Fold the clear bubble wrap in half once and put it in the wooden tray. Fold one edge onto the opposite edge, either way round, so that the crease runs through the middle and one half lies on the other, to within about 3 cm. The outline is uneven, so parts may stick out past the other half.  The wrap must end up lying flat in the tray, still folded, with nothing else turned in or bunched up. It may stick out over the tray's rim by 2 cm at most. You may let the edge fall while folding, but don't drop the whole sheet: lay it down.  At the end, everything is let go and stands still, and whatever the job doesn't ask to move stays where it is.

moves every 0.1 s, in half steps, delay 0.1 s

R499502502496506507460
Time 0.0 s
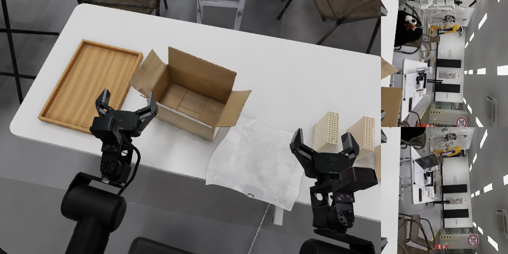C565 R574647319507497600600505493107e544649181 L459644345511491599599497489106e428649209

R498506507492512516460
R491504513486522528460e488502509
R489508515480528536461e490504517
R482502517481526538475
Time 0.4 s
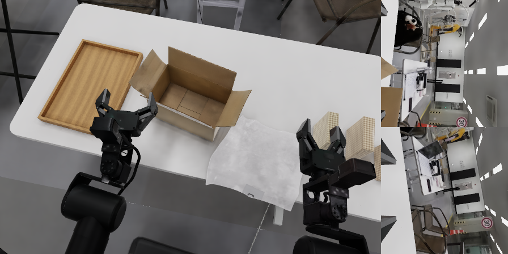C565 R575650320520509598596519478062e542650183 L459644345511491599599497489106e428649209

R484500518481528540486
R484502520481528538500e516508548
R486500520482528535500e524506554
R488506519482528535500
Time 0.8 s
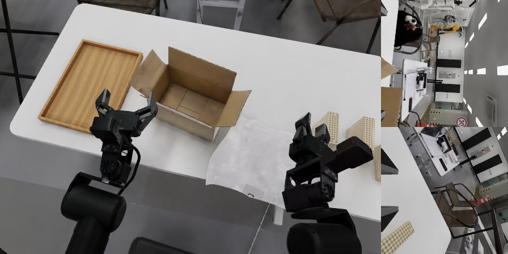C565 R573653322535532588579540454043e542651191 L459644345511491599599497489106e428649209

R486514520480528536500
R487520522479528538500e521500569
R489522521481530538500e528496569
R493528522480530536500
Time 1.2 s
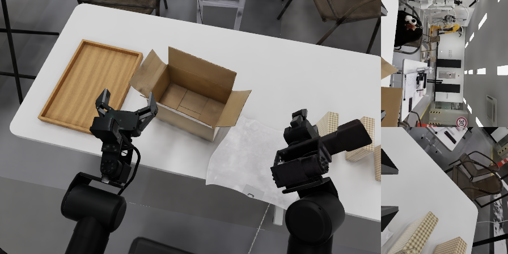C565 R571657325541556572553550432043e544651204 L459644345511491599599497489106e428649209

R489536523479528538500
R489544523479528538500e521486567
R491548523480530536500e525482566
R493556520478530536500
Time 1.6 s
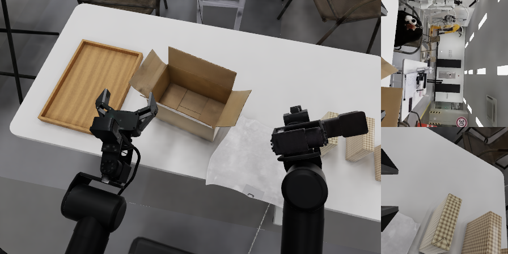C565 R569666328536577553522549415043e548649217 L459644345511491599599497489106e428649209

R493560520479528538500
R493564520479530538500e520474563
R497564519478530536500
R498554517481524530500
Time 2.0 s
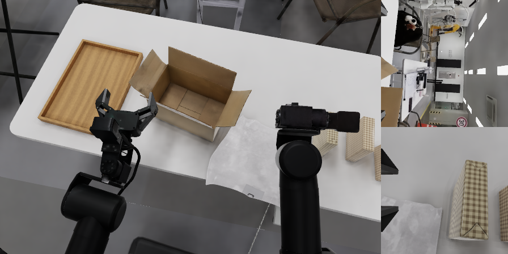C565 R567679332521592533490536407043e550645229 L459644345511491599599497489106e428649209

R497546513482522527500
R500532510486518520500
R498522509491512515500
R497512505496506507500
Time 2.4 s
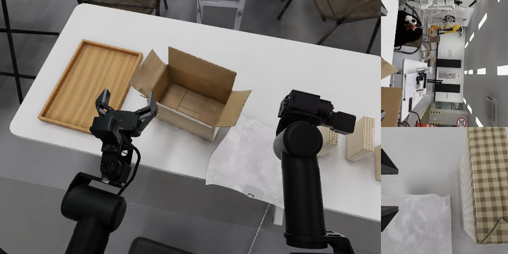C565 R567688334507598520470521407043e553640238 L459644345511491599599497489106e428649209

R499504502e512494505
Re511498501
R504500501
hold
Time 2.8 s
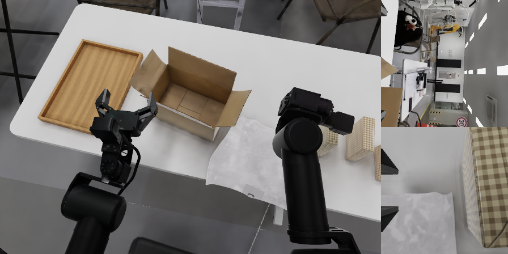C565 R566688334506598519469520407043e554638240 L459644345511491599599497489106e428649209

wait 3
R496502501
R488504501
R486504501
R484506502500498500500e520496499
R484506500e529494499
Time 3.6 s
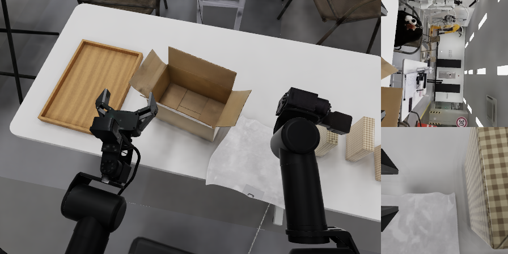C565 R565689335506598520469520407043e554638240 L459644345511491599599497489106e428649209

R492504500
R488506501
R490510500500498500500
R490508500e521494501
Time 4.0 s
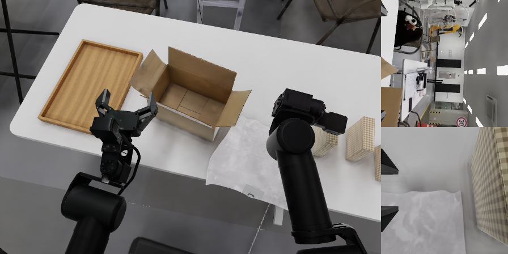C565 R563690335507598520470521407043e557638240 L459644345511491599599497489106e428649209

R491512498e527492501
R504510501
R500510500
R500512498
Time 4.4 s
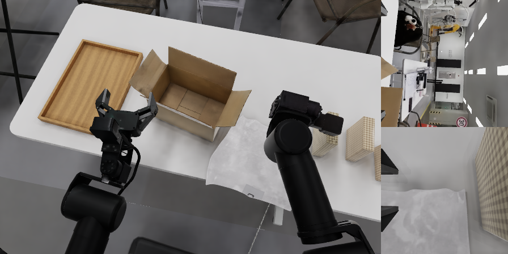C565 R562692335507598520470521407043e560636240 L459644345511491599599497489106e428649209

R498514499e523492502
R496512499e528488505
R500500500500500500500
hold
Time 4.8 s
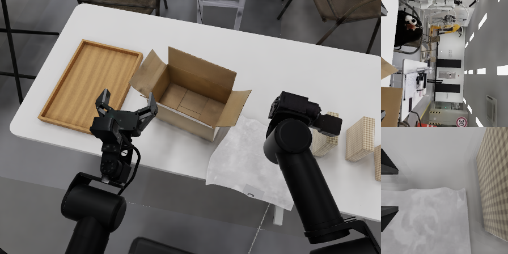C565 R562694335506598520470521407043e563635241 L459644345511491599599497489106e428649209

hold
hold
hold
R500502500500500500460 L501482481496510509460
R500502500500500500460 L503462464490522519460
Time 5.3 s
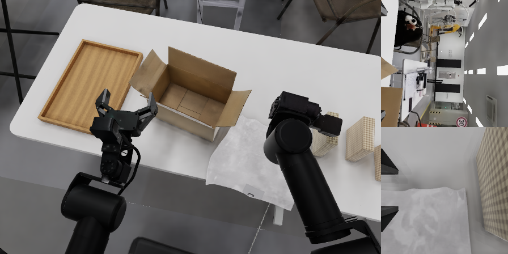C565 R562694335506598520469521407037e563635241 L459644345512492599599498488103e426649208

R500502500500500500469 L504452450489526523460e386468483
R499504496498500500488e522486507 L507454447492526525461e373460495
R500502498498500500492e527484508 L523472443492528525475
R502500500499498496492 L527484444489528523486
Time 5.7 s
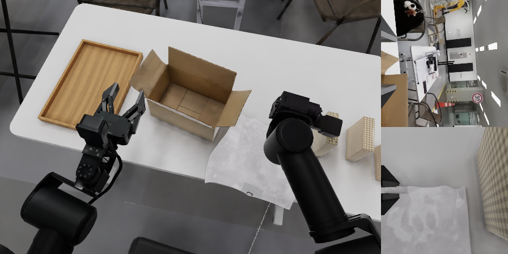C565 R562694335505598520469521407009e565634242 L461636336530503595595512470051e408643206

R507492519500498498492 L522494455489526523500e432466507
R511484536 L517494469490526525500e434470523
R511464526513500495492e529480509 L516500473490526525500
R506448509526502489492e545500474 L516496475491526523500
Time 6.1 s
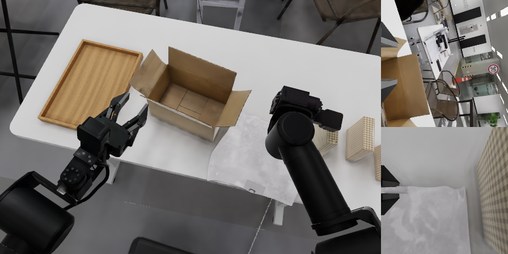C565 R563692339506598521470522407009e566632244 L466635327546517587584524451043e395637208

R497446488530498486492 L518500475491526523500
R489448480530498488492 L518498475492526525500
R486452470531498490492 L520498474492526525500
R483458463529498491492 L522496474491526523500
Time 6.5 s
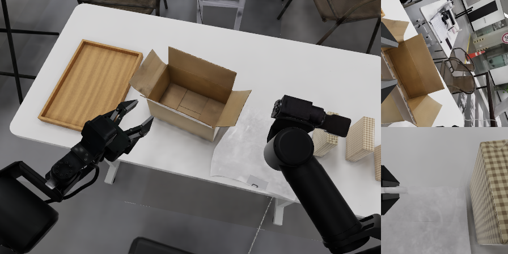C565 R563680338515590542472544415009e573634236 L470637321557533575568532434043e386632216

R478466454527498491492 L524498471491526523500
R473470451529496491492 L524498471493528522500
R472478445527496491492 L526502471491528523500
R468486440527498491492e514514441 L526504471491526523500
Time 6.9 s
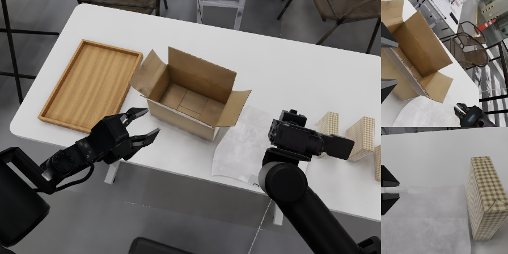C565 R561670329522575563477566429009e576639222 L475639314564551558545535418043e379627232

R467494436527498491492 L530500470493528522500e483466595
R465500433525496492492 L529502468491528523500e490462599
R466508430525496492492 L526502471492526525500
R466514430525496492492 L528500472493528522500
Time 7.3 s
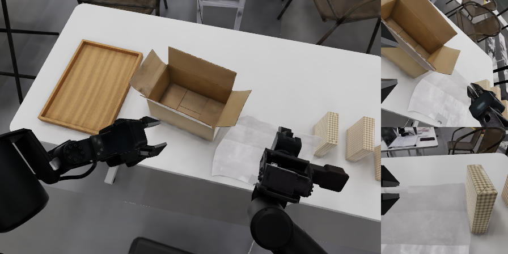C565 R557666319528559576482581444009e576642211 L480641308564564543526534410043e377622248

R466524428523496492492 L528500472493528522500
R466526428523498492492 L524504473491526523500
R468534430523498492492e474510420 L528502470491528523500
R469540434523498492492e470506421 L526504473491528523500e538452594
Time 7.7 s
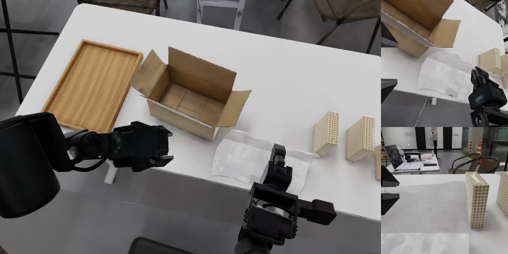C565 R551666306531535588491594466009e573645195 L485642300558578523499529404043e382616267

R481538455510498498492 L517500485497516513500e521462561
R485538465 L503494505503504505500
R486528468500500500492
R485534465
